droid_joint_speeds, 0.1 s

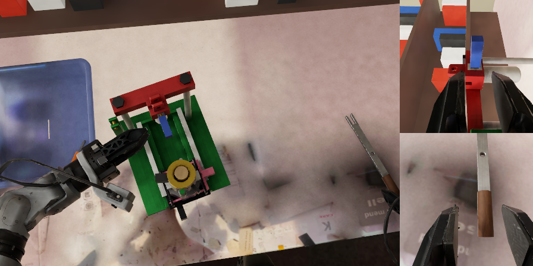R joints 32 -71 -28 4 52 21 46, 206 -368 37, 64 25 -73, 35 -94 -2, 40. L joints -78 93 -81 -3 8 -42 24, 310 97 200, 49 -87 0, -2 -1 -100, 24. Camera 107 22 899, 27 -3 -96, -9 -100 0

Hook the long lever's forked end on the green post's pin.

[0.00, 0.00, 0.02, 0.03, -0.01, -0.02, 0.03, 0.49, 0.00, 0.00, 0.00, 0.00, 0.00, 0.00, 0.00, 0.70]
